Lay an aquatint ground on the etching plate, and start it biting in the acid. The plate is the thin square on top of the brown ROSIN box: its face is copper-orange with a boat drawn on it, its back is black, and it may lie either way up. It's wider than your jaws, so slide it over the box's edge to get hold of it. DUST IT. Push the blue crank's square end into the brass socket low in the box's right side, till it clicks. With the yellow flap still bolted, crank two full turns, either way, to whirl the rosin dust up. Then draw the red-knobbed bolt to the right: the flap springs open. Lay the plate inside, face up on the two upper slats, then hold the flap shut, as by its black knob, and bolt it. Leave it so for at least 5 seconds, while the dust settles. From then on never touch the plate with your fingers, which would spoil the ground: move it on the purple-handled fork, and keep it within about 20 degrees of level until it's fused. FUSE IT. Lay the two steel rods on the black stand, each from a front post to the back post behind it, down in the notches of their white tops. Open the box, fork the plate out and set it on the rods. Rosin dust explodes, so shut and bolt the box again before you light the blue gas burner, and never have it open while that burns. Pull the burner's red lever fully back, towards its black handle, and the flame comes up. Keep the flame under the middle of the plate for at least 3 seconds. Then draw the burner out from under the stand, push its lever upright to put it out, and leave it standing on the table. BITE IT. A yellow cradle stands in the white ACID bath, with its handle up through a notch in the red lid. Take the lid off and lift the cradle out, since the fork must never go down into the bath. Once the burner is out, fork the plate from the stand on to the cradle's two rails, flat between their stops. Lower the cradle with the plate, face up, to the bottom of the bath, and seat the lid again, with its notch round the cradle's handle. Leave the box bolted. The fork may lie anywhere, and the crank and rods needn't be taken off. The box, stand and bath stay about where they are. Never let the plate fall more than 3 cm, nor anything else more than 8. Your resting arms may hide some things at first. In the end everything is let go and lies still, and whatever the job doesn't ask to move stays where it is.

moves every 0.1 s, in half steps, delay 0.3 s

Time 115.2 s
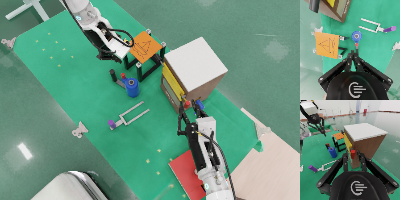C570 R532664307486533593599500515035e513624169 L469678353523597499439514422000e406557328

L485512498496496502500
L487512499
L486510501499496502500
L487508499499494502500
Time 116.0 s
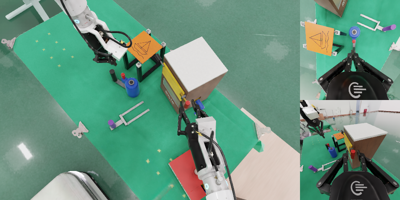C570 R532664307486533593599500515035e513624169 L464681353520598499444510418000e405560328

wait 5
L521508484
L543516469
L557520456
L556520458
L541530468
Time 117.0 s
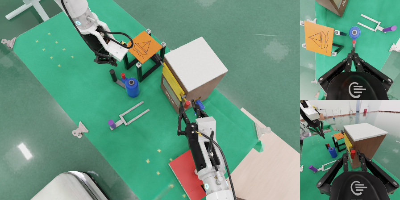C570 R532664307486533593599500515035e513624169 L468683351520598499445510417000e408560328

L526540478
L505542496
L496540502
L487524511
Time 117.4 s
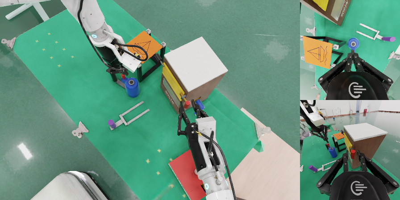C570 R532664307486533593599500515035e513624169 L476689344520598499444510418000e414563326

L481508512
L479500518
L478502515
L479506513
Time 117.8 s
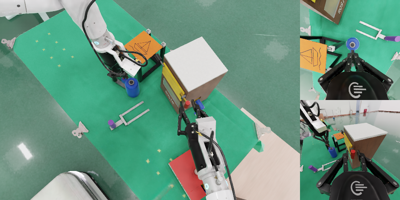C570 R532664307486533593599500515035e513624169 L474694346519598499443510418000e414567326

L479510513
L487506507
L495502502
L501490498
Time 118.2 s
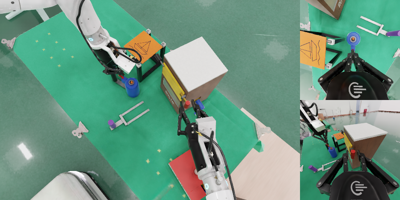C570 R532664307486533593599500515035e513624169 L470695349520598499443510418000e411567327

L506476494
L506460494
L501454494498500499500
L470466492495484497540
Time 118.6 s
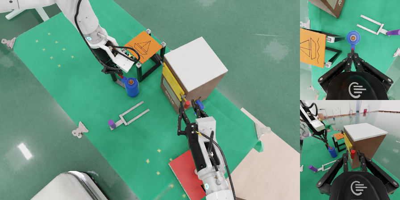C570 R532664307486533593599500515035e513624169 L470693349520598499444510418000e409566328

L444480485493470496540
L434498495493468496540
L446504506491468495522e424508508
L462520522491468495509e449526505
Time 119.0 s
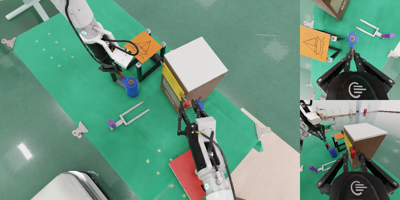C570 R532664307486533593599500515035e513624169 L465686346521598498454508411028e403562329

L474532529493472496500
L485528526495478497500
L495520520498484496500
L501518519498488496500
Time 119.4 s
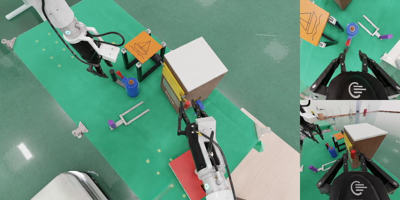C570 R532664307486533593599500515035e513624169 L456690350525597498475504403049e392563330

L499518518497490498500
L501516514497490498500
L503512506497492498500
L501510507498494499500
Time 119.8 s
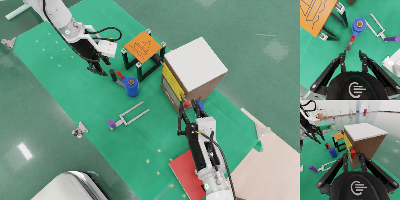C570 R532664307486533593599500515035e513624169 L455694354526596499484503401049e391567330

L502510508498494499500
L502510508498494499500
L503510506498494499500
L503504502
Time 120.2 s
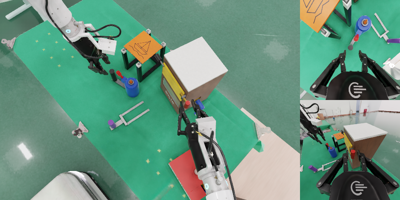C570 R532664307486533593599500515035e513624169 L454696356527596499489502401049e392569330

L505500498
L505500498
L505500498
L505500498
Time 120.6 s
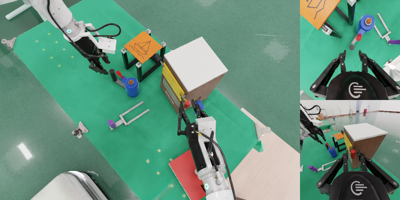C570 R532664307486533593599500515035e513624169 L454698357527596499492501400049e392570330

L505498498
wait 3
L507526499
L513550498
L514558496
L514552499
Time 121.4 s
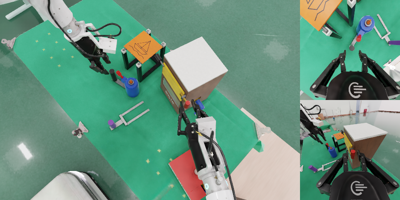C570 R532664307486533593599500515035e513624169 L455699358528596499492501400049e394572330

L512540500
L508530498
L506514501501500498460
L504504500501500498460
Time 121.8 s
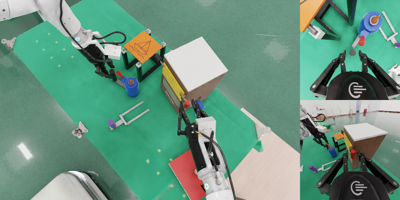C570 R532664307486533593599500515035e513624169 L457710357527596498491501400049e398579329

L499500502500500500462
L497500501500500500477
L497502501500500500476
L497502501500500500476
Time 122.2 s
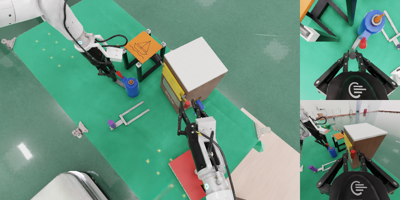C570 R532664307486533593599500515035e513624169 L458711357528596499491501400024e399581328

L496490502
L494478503
L475460520500492500490
L462448538501484498490
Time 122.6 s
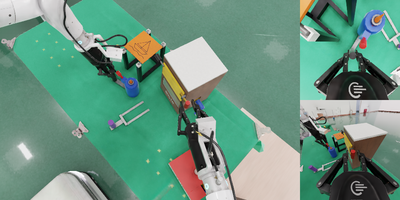C570 R532664307486533593599500515035e513624169 L458711357528596498491501400024e398580328

L450480548503478499490
L450516543501478498490
L471522523500488500490
L492510507500478500490
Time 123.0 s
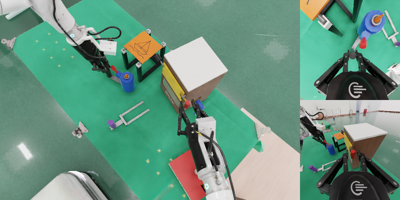C570 R532664307486533593599500515035e513624169 L450705363528596502501501400024e393577329

L511504497499466497490
L511502493502466497490
L510496494504466498490
L519492490504468498490
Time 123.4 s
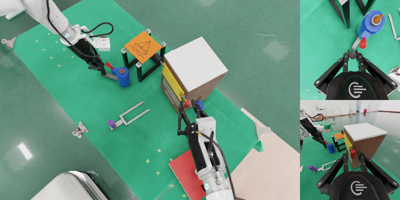C570 R532664307486533593599500515035e513624169 L446710363526596505519500402024e390576329

L523492492504468498490
L530492492503470499490
L535490490503470499490e534484501
L540490490504468498490e539486499
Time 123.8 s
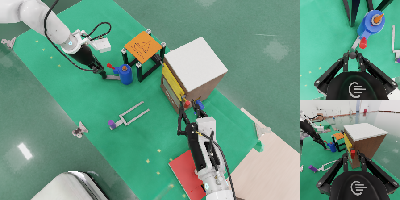C570 R532664307486533593599500515035e513624169 L446710361524596513547500412024e390571330

L539492492504470498490
L544492495503470499490
L550492496503470499490
L556492499503470499490
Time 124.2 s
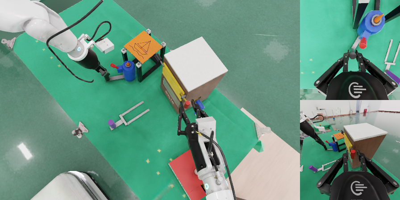C570 R532664307486533593599500515035e513624169 L451710358519596519569500428024e398568329

L556494506503468499490
L555494513503476499490
L548498513501486498490
L531498511501492498490
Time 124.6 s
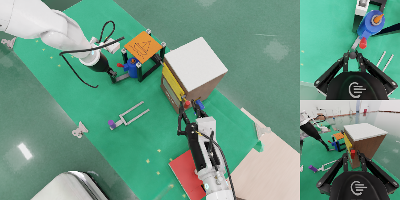C570 R532664307486533593599500515035e513624169 L460710357513596524585501448024e410568327

L522498515500494500490
L522498515
L526496515
L521496512
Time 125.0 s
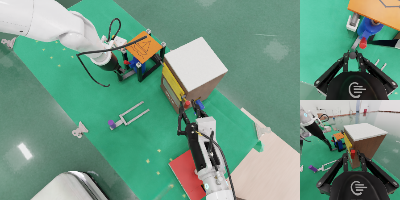C570 R532664307486533593599500515035e513624169 L466710359511596525588502453024e418570325

L516496509
L515498511501498498490
L517502510
L519502511
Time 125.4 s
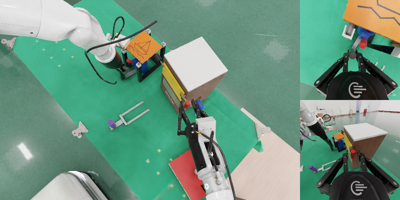C570 R532664307486533593599500515035e513624169 L469710361511596525589502454024e420573324

L512502507501498498490e501518498
L506500501e497512501
hold
hold
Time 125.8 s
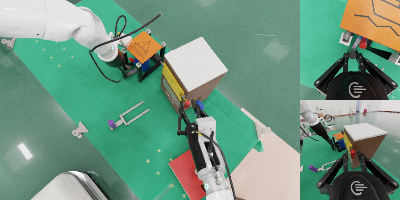C570 R532664307486533593599500515035e513624169 L471711363512596525589501455024e421575323

hold
R504492472
R509482448
R516500431492500498514
R517520429486498497514
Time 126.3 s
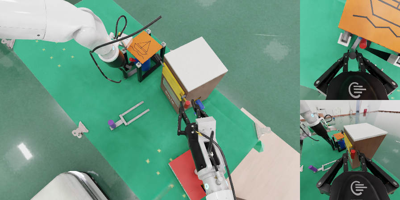C570 R532663305486533593599500515035e514624166 L472711362512596525590501455024e421576323

R515524442488496498510
R513530448486496497500
R517538445483496497500
R520544440480496495500
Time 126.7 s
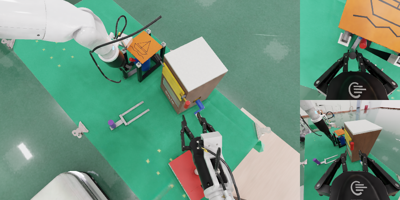C570 R535665292485539591599500516048e516620159 L471711362512596525589501455024e421576323

R513528461488498498500
R513526461489498496500
R512536450484496496500
R521544438480496495500
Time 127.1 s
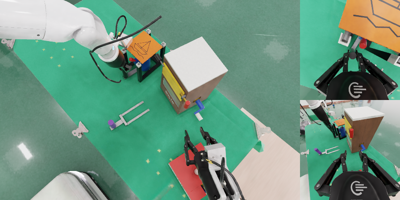C570 R538672282484550585598500518049e519615156 L471711363512596525590501455024e421576323

R515526460488498498500
R513526461488498498500
R512536450484498496500
R518544439481498496500
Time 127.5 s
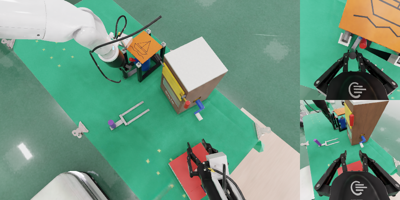C570 R540678273484559579598499521049e521612154 L471711363512596525590501455024e421576323

R513528461488498498500
R513528461488496498500
R514536451484496496500
R518540444481498496500
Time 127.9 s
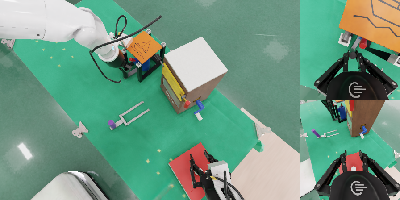C570 R543685263484567572597499522049e522609153 L471711363512596525590501455024e421576323

R513526461488498498500
R511520469492498498500
R509522468492498498500
R509522468489498499500
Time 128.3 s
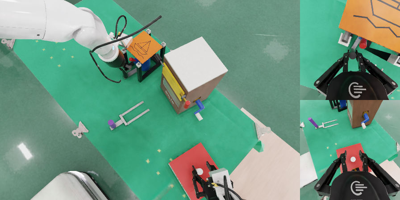C570 R546692254484574565597500525049e524607154 L471711363512596526590501455024e421576323

R507516476491498500500
R504512484494498499500
R502512488
R502510488497498498500
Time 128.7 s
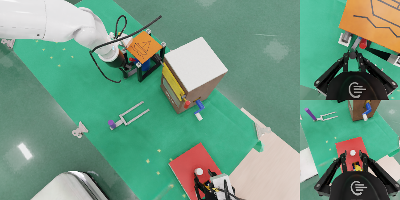C570 R547696248484578560597500526049e524606154 L471711363512596526590501455024e421576323

R501508489
R501508489496500500500
R503510486
R503506490
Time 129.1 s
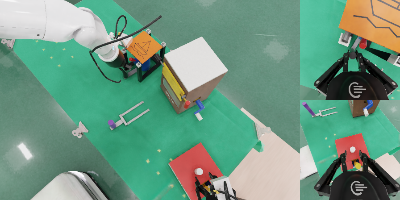C570 R548698246484580558596499527049e525606155 L471711363512596526590501455024e421576323

R500502496
hold
hold
hold
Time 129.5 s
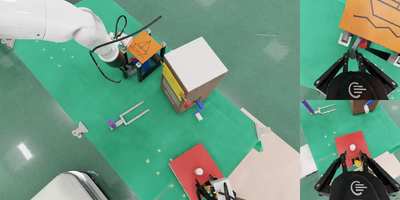C570 R549699244484581557596500527049e525606155 L471711363512596526590501455024e420575323

L491496495
L482490487500502500490
L465494480502506501490
L454500476503510502490
L448504482502522501490
L448502491502532501490
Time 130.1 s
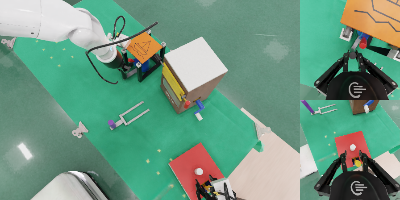C570 R549699244484581557596500527049e525606155 L469709360512596526589501455024e417573325

L450498504500532500490
L452500507500534500490
L460500510498532499490
L465502510498532499490
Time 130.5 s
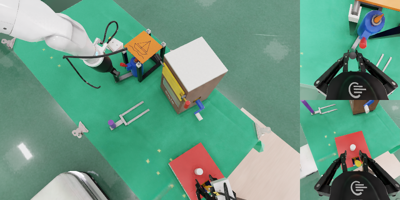C570 R548699244484581557596500527049e525606155 L458710357517596524577502436024e406569328

L473502512498528499490
L476502514498530499490
L479502513498530499490e454526499
L478502511497528498490
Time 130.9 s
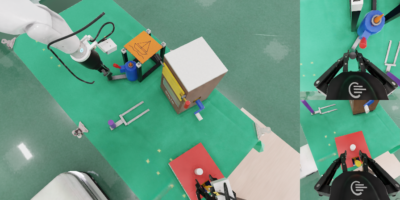C570 R548699244484581557596500527049e525606155 L451710360522596519557503418024e394570330

L481504512496530500490
L486504513496528500490
L490502510497528498490
L489502507497530498490
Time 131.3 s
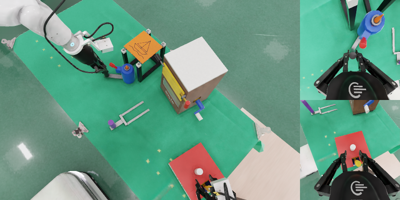C570 R548699244484581557596500527049e525606155 L448710364526596512532503405024e387574330

L472504514496524500490
L460504519496518500490
L452504516496508500490
L453504515
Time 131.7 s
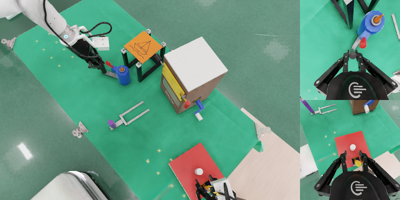C570 R548699244484581557596500527049e525606155 L444710368529596506509503400024e387580329

L475510504
L494516494
L506512485497500498526
L501508487497500501526
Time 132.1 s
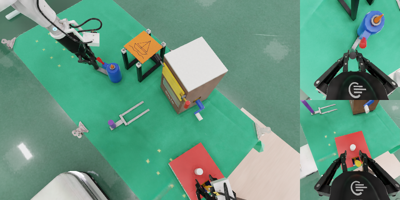C570 R548699244484581557596500527049e525606155 L434710374528596504505503400024e388584328

L498506487497500501523
L496506491497500501507
L487478490
L480450486499502502500e448456507
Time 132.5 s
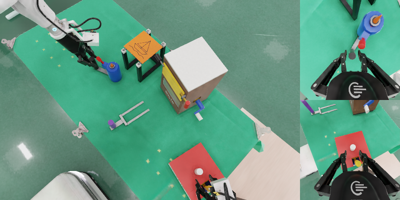C570 R548699244484581557596500527049e525606155 L435711374529596504506502400048e388584328

L457434508506516506460
L440438521511528509460
L448444514510530510462
L462448506511532513481
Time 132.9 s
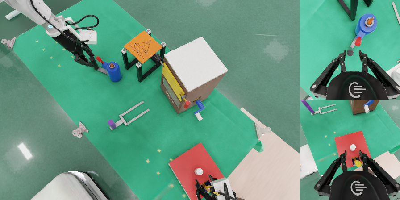C570 R548699244484581557596500527049e525606155 L432702373528596504501504400039e383578329

L508450491511534513495
L542450478512536511500
L551462474508528509500
L536478481505518507500
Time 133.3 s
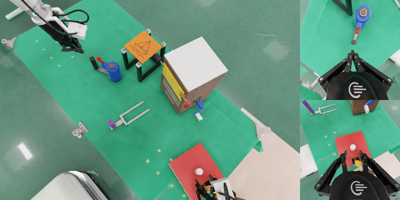C570 R548699244484581557596500527049e525606155 L426691376521597507478512403000e379570329

L521490484502512505500
L518492485502508504500
L512494486502508504500
L510496490501508503500
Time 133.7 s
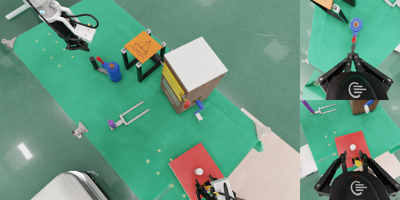C570 R548699244484581557596500527049e525606155 L435685372519598509463515408000e382565330

L508496493501506503500
L508496491
L508496491501504503500
L506498490500506504500
